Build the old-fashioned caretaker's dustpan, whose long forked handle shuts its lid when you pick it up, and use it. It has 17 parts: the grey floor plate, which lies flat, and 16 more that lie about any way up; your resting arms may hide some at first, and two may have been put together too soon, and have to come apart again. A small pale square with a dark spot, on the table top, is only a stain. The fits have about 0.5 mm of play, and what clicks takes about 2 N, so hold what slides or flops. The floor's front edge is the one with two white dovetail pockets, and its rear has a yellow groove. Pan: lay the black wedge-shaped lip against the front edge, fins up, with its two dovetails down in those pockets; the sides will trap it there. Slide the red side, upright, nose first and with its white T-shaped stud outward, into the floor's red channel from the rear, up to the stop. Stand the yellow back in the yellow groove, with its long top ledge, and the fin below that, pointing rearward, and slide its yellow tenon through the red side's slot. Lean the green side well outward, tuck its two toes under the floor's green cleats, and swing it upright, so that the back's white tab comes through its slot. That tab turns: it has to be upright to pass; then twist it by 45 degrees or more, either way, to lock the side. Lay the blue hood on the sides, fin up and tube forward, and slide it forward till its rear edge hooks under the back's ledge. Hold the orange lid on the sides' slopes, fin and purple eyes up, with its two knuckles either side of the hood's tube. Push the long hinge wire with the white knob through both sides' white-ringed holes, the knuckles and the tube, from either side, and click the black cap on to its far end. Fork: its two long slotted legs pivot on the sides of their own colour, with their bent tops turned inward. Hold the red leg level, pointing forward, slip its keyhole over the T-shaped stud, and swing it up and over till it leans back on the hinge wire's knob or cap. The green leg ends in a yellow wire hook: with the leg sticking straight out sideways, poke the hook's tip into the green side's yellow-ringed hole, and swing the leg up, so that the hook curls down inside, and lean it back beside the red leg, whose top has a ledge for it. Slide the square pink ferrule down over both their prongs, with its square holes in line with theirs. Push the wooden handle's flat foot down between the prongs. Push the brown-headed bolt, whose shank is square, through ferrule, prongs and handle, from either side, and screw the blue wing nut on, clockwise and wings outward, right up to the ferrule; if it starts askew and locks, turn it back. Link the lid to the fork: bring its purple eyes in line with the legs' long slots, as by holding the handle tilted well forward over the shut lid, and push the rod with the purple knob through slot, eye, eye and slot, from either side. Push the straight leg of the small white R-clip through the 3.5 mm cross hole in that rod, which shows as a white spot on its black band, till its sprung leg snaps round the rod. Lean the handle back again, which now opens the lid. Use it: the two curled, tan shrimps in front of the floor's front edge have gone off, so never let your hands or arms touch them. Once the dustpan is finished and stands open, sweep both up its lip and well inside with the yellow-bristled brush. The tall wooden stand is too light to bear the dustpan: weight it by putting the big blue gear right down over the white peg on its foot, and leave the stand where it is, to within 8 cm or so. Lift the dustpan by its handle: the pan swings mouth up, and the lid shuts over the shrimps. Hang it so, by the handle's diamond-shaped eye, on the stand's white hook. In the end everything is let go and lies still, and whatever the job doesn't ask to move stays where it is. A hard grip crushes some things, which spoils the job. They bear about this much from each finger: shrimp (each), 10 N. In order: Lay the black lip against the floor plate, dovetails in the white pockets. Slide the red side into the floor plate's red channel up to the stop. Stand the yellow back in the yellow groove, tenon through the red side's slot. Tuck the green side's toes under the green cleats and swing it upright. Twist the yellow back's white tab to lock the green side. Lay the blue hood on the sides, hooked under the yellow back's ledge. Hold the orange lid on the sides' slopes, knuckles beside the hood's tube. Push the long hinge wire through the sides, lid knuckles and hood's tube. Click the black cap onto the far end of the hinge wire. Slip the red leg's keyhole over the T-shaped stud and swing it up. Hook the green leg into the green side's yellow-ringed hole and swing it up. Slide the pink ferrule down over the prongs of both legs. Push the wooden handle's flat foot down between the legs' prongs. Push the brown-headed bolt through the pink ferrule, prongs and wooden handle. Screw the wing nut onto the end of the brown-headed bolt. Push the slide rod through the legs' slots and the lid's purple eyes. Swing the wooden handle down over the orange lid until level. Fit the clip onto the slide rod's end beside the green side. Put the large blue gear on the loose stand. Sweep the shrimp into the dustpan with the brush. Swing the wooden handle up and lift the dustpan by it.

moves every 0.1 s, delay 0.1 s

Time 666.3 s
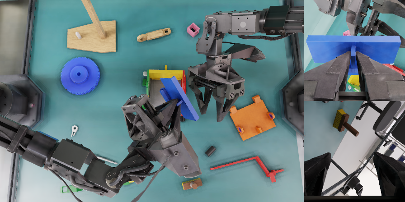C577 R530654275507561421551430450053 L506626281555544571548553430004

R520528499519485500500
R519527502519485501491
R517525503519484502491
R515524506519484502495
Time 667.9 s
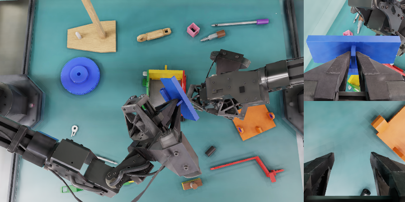C577 R539681285521598504592481465044 L506626281555544571548553430004

R490502507513478507500
R489500505513478507500
R488499504513478507500
R486498501512477507500 L507495510500499498497
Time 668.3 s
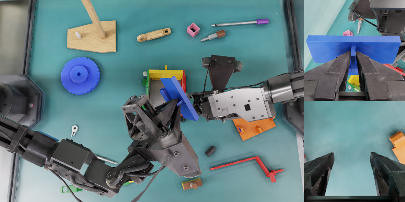C577 R535682287510597522599493485044 L506626281555544571548553430004

R484498500512477507500 L514489520501499495497
R484498500511480506500 L519487532500496494497
R485499500510482504500 L521488537498494494497
R485501500510483503500 L521490539496493495497
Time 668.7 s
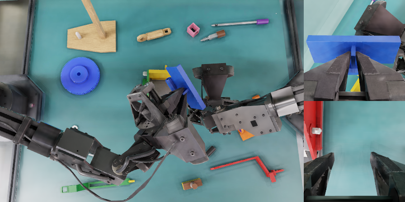C577 R530682287496594535600502506044 L510623288555541573552551432004

R491503500507488501500 L515493525497496497497
R484505497508490501500 L511500525494494498497
R475506496510491500500 L510504529491492498497
R472505494511491501500 L510506529490492498497
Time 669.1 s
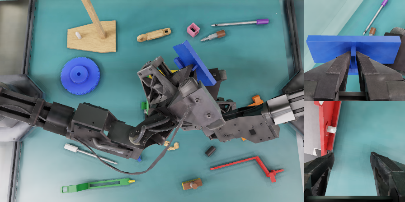C577 R525683287490590542598503518044 L515622299550544575559545433004

R468504494510496501500 L507509534488490498497
R462504496509501500500 L506512534486489498497
R471501497506502500500 L505510523489492499497
R471496507510496501500 L503512520488492499497
